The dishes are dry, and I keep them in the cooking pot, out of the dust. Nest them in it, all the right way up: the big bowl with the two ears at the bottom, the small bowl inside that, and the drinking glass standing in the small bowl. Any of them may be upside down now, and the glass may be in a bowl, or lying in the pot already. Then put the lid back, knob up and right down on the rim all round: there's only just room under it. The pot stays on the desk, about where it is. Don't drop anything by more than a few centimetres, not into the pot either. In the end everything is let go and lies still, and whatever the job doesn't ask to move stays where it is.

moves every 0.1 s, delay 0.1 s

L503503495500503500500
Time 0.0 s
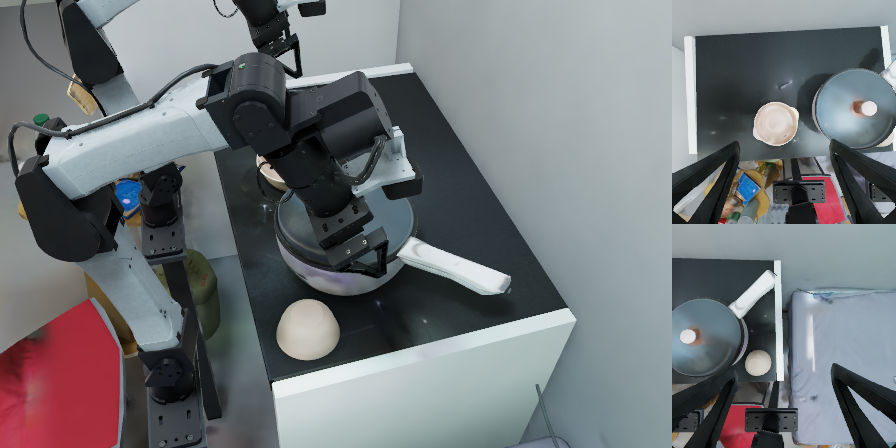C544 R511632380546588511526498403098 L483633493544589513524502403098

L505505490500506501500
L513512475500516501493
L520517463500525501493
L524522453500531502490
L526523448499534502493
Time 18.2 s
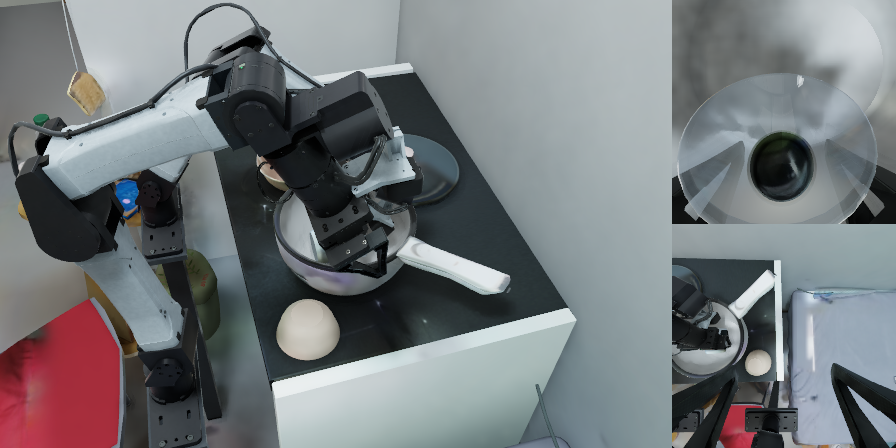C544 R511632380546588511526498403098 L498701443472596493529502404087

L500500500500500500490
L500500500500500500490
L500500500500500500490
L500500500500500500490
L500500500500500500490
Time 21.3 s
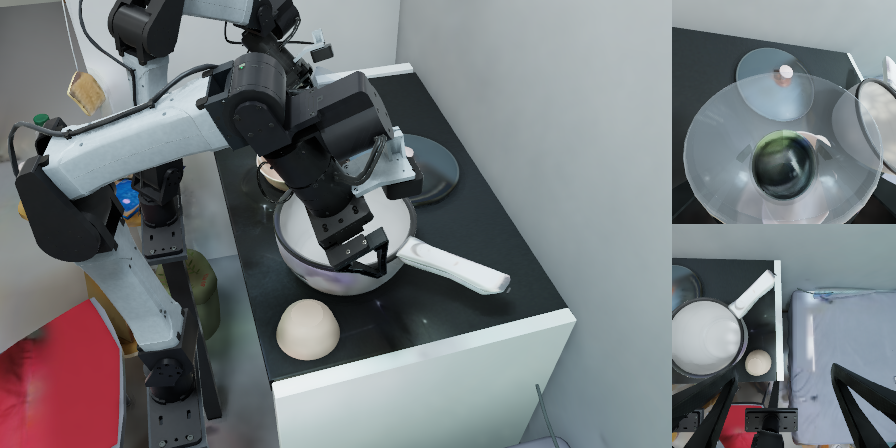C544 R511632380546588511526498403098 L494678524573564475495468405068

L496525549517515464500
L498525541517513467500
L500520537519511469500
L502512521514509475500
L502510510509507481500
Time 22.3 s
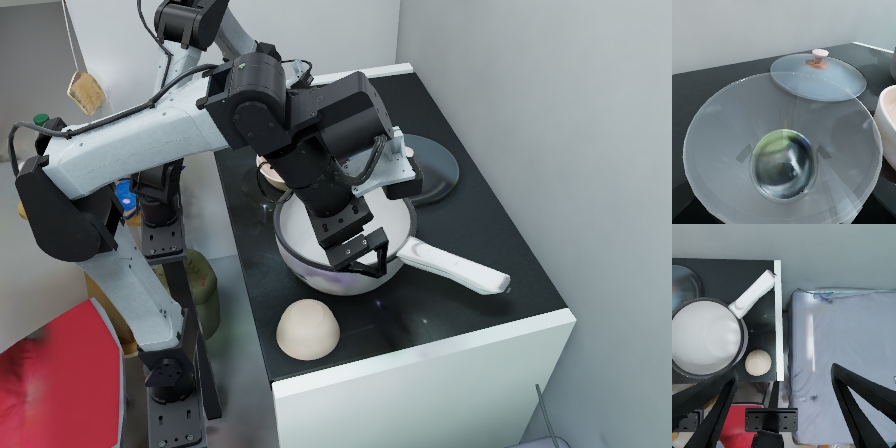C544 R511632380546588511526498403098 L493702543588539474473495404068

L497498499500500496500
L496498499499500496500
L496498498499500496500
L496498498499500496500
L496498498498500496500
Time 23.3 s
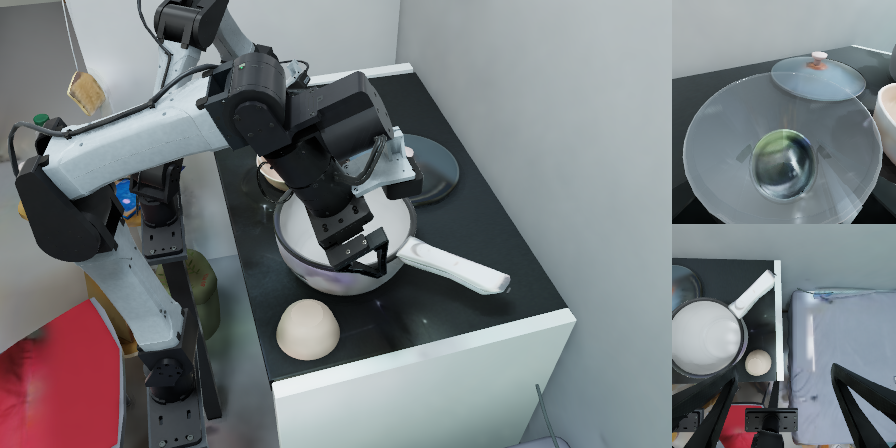C544 R511632380546588511526498403098 L493702543590536474474497404068

L500498499
L500498500
L501498500
L501498501
L500498501
L500498501
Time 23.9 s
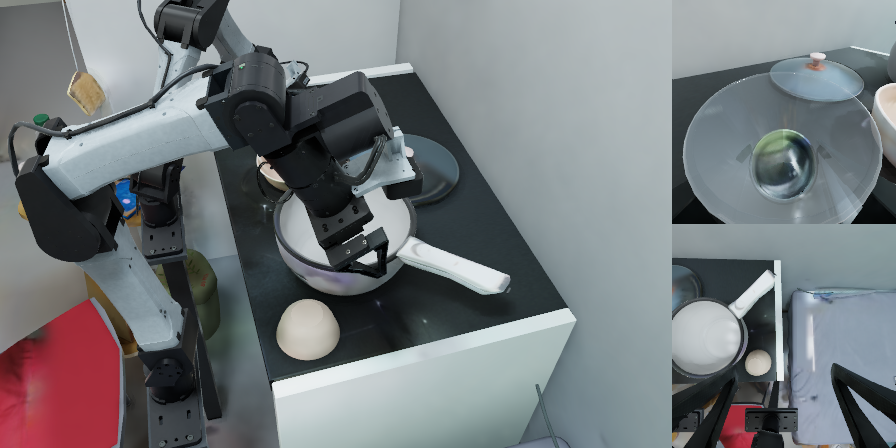C544 R511632380546588511526498403098 L493702543590535474473497404068

L500498501
L501498501
L500498501
L500498501
L500498501
L500498501
L500498501
L500498501
L500498501500500500527
L501498501500500500527
L501498502501500500515
L501498502
L501498501
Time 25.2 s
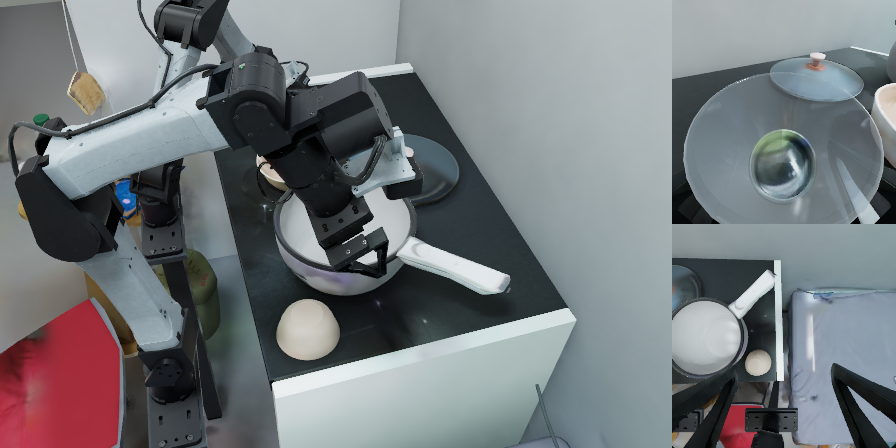C544 R511632380546588511526498403098 L493702542590535474473496404094

L501498502
R498502506499496500500 L501494501
R495504512498492499500 L501491501
R489510526496482498494 L501479502
R484512537495474496494 L501469502
R478513546493466494491 L502455503
R476514551492462492494 L502447504
R476517551492461493492 L504441498504500505500
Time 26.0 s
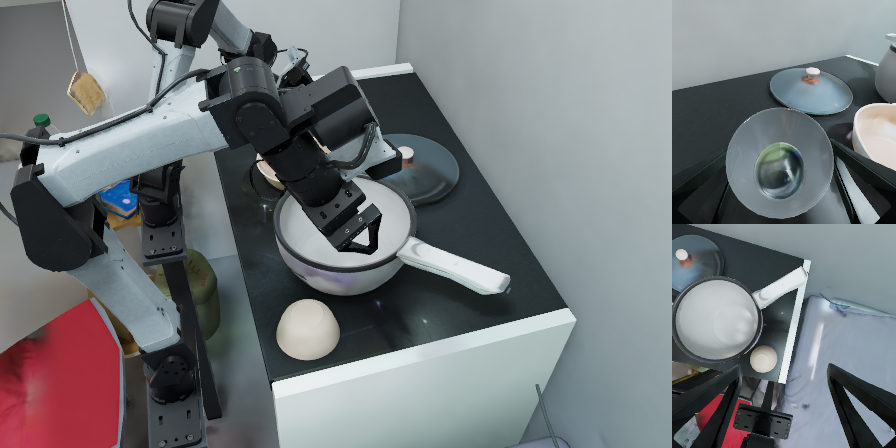C544 R506638394543588521553494416089 L492691542590535473473495404094

R476518549492462493494 L505440491506499510500
R477519548492462493492 L507445481509498519500
R477519548492462493495 L510452473509497527500
R476521550491461493491 L511462471509495531500
R476525553490460493493 L508470476509493532500
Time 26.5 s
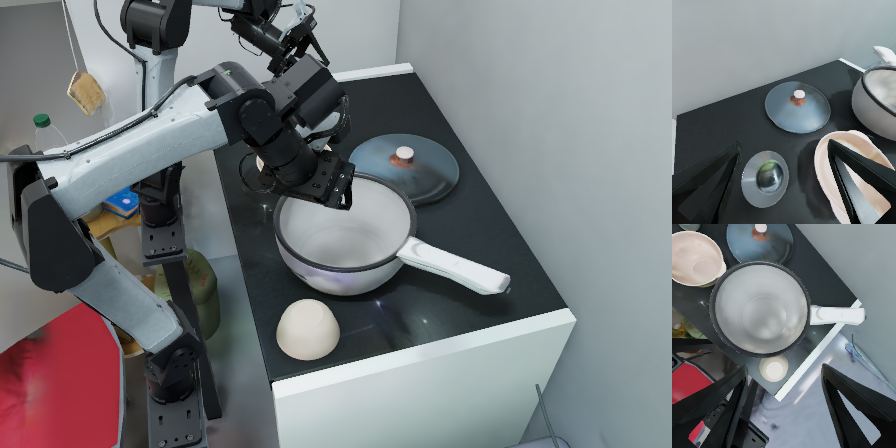C544 R496646417534587535588483455076 L494663533582551475473497404094

R476530554489460494491 L504483487508492527500
R477533553488462495494 L501492495507492521500
R477535554489462494491 L499503503504493514500
R477536556490462493494 L499507505502495510500
R475539556490463493491 L500507505501497506500
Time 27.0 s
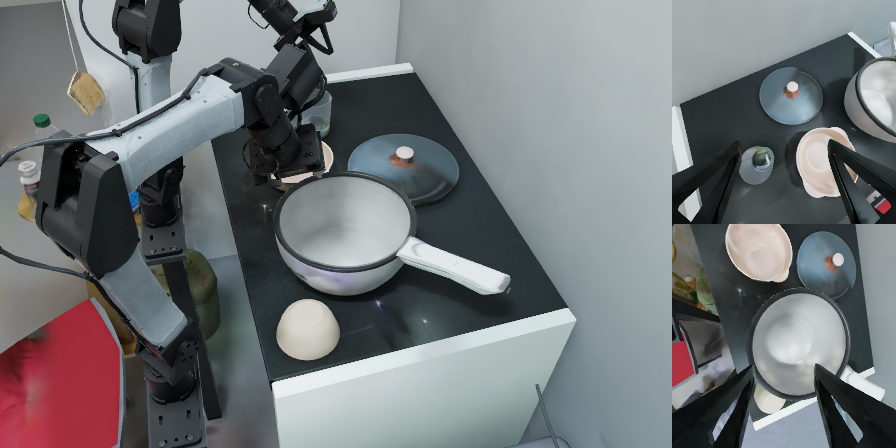C544 R486658441519590540596475509061 L496654527567572484478498403094

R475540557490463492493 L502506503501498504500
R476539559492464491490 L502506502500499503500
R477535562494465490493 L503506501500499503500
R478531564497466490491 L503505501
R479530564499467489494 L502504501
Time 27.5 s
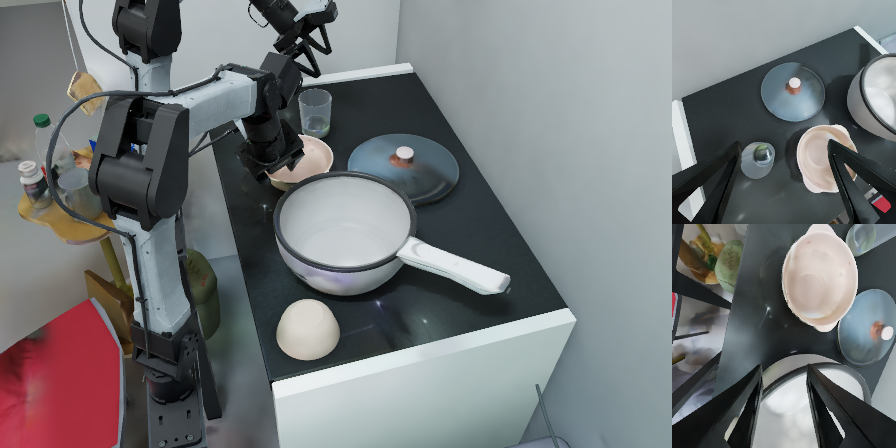C544 R474677466507594535579474556046 L495654527565575485480499402094

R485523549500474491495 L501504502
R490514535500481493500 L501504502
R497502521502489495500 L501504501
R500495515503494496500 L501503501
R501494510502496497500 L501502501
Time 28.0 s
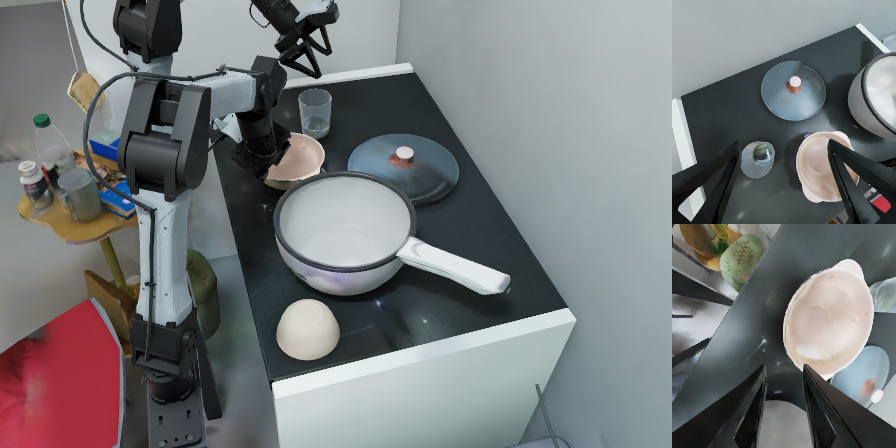C544 R469687480503594534559471575039 L496655527564575486480499402094

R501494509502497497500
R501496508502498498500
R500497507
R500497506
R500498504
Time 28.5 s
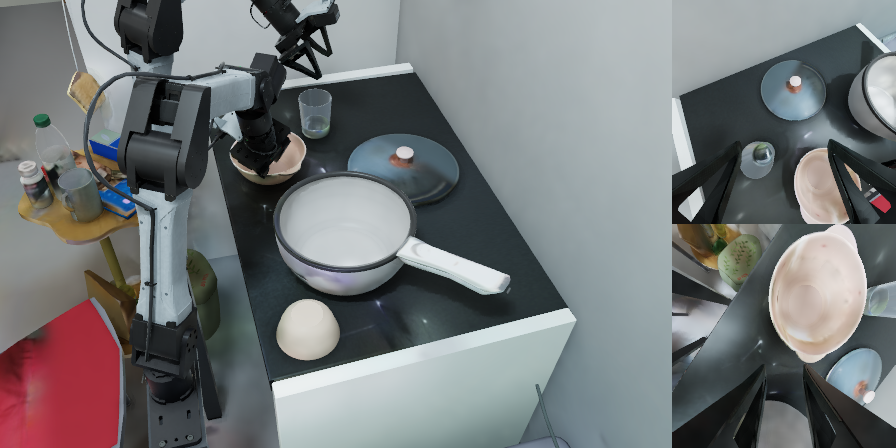C544 R469686481504593535557469576039 L496655527564575486480498402094

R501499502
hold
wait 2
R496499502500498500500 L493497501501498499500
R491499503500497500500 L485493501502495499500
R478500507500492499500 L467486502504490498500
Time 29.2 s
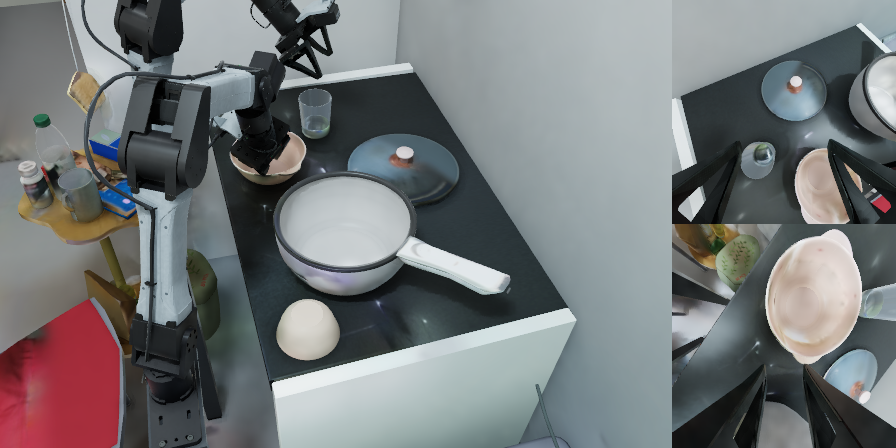C544 R469685483504593536556468576039 L496655528564575486480499402094

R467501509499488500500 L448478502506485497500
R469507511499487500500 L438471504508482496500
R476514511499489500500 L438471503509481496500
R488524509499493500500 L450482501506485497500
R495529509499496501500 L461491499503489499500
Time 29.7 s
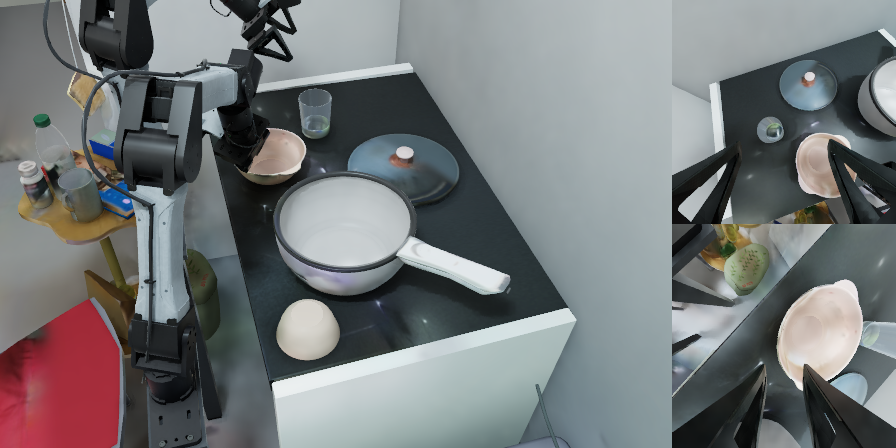C544 R459688488502593537544466583039 L478645530570571507500510400094

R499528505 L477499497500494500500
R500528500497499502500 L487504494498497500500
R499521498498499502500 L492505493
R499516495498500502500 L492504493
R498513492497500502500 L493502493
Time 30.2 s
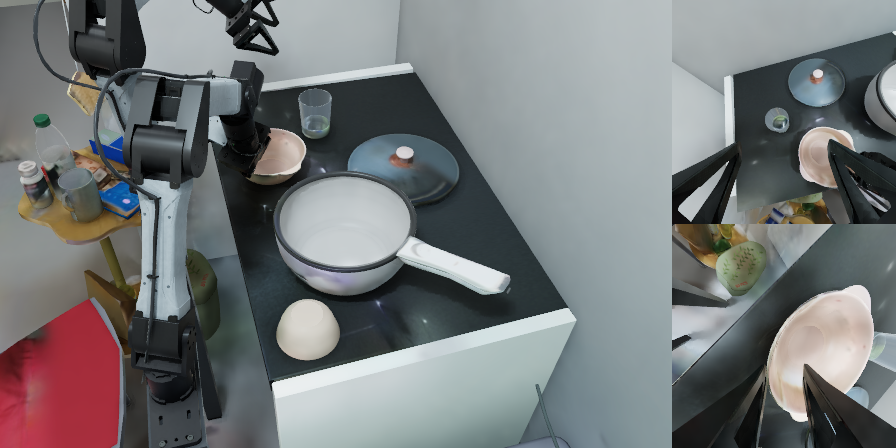C544 R459695493502592539542464583039 L472643532570571513507512401094

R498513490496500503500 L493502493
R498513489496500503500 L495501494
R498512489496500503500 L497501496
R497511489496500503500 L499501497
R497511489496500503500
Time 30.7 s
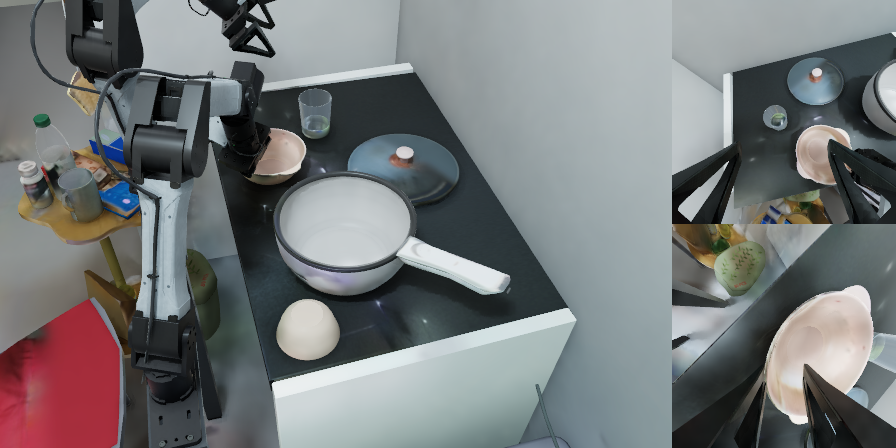C544 R459696493502592539542464584039 L470643530570571513508511401094

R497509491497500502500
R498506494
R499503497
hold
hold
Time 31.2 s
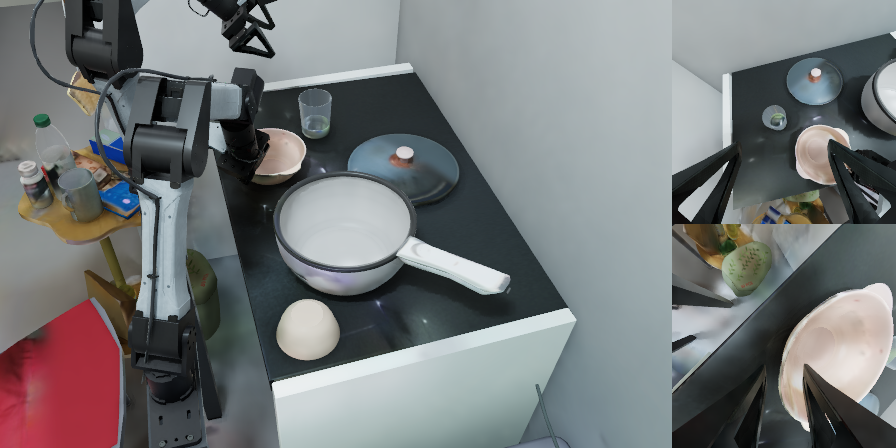C544 R458698491500593536542467585039 L470643530570571513508511401094

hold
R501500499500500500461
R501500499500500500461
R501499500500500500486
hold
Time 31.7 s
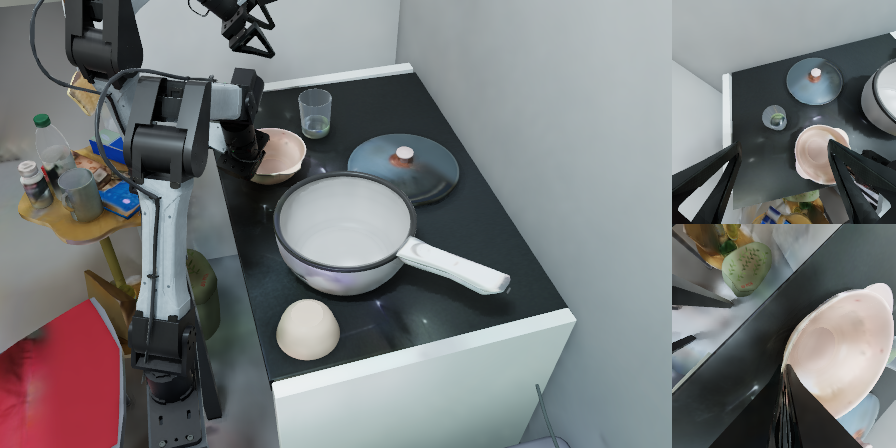C544 R458698491500593536542467585005 L470643530570571513508511401094

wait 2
R500493500
R500487500
R503470498501502500497
R506456495502504501497
R514438487505510501497
R522423483509516501497
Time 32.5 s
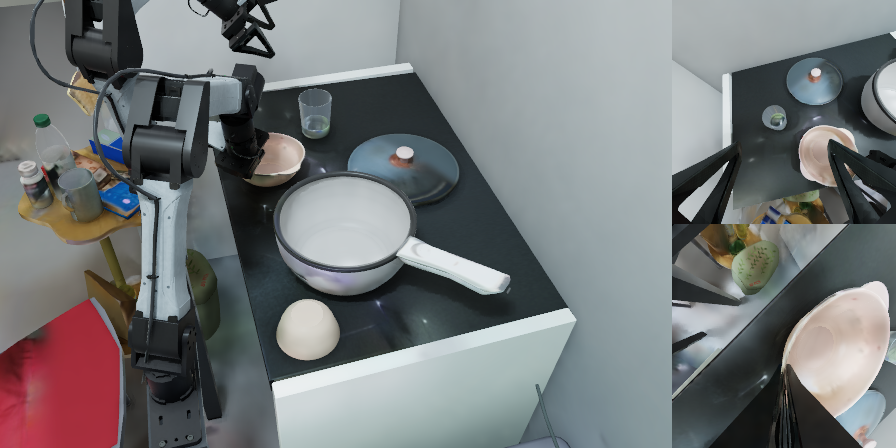C544 R458695486498596529543474586005 L470643530570571513508511401094

R529411482514521500497
R532409479516524500497
R535415472514528500497
R538423465512532501497
R540435462509534502497
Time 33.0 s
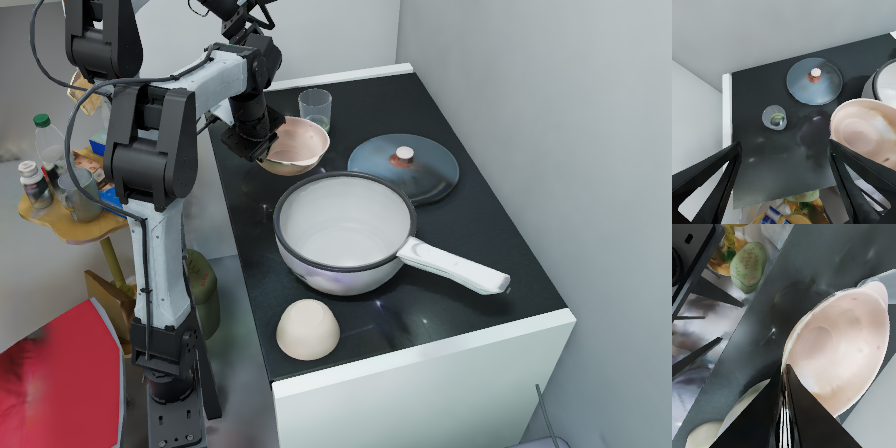C544 R468672471503595532566474570004 L470643530570571513508511401094

R540444461507535502497
R540458459503537503497
R540468457500538504497
R537476461498536503497
R535481465498533502497
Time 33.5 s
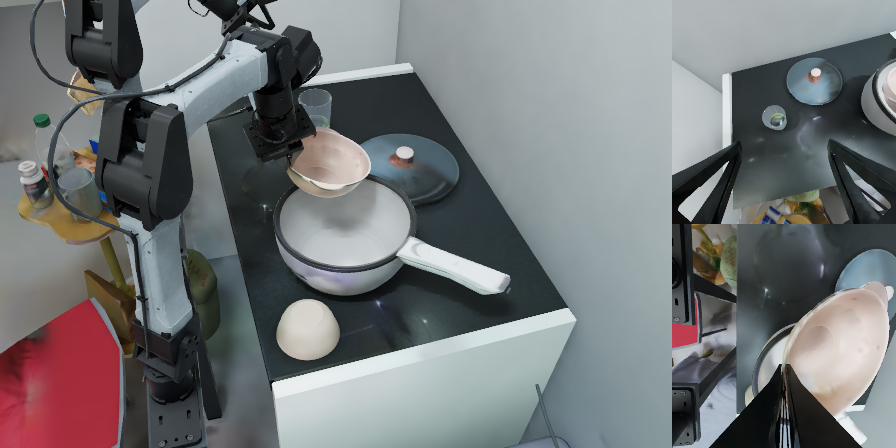C544 R482662451506597523593486534004 L470643530570571513508511401094

R527484477499525500497
R522487484499519499497
R515488494501512497497
R512489499502507496497
R509489502502504496497
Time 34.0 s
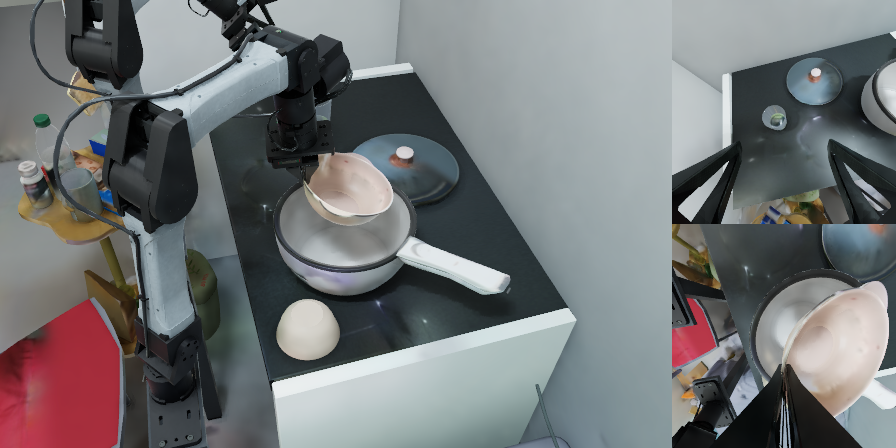C544 R489660442506599516599493509004 L470643530570571513508511401094

R508489502502503496497
R508489502502502495497
R508489502502502495497
R507491502502502496497
R505493501501501497497
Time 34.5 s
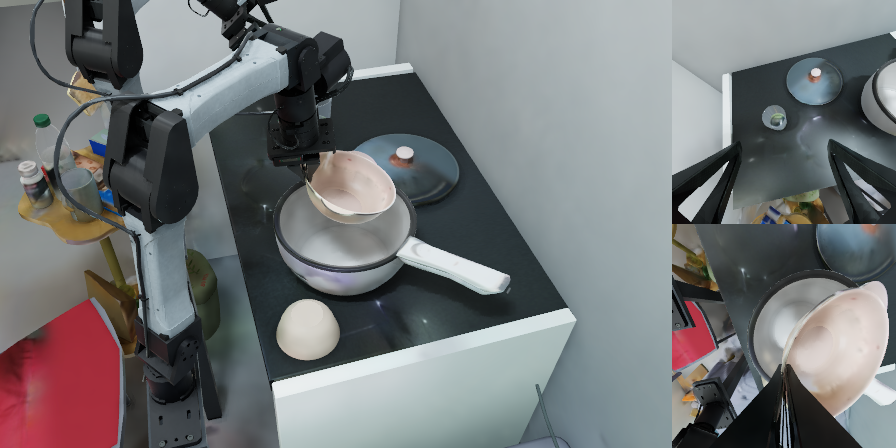C544 R490659442507598516599491507004 L470643530570571513508511401094

R503496500
R502498500
hold
hold
hold
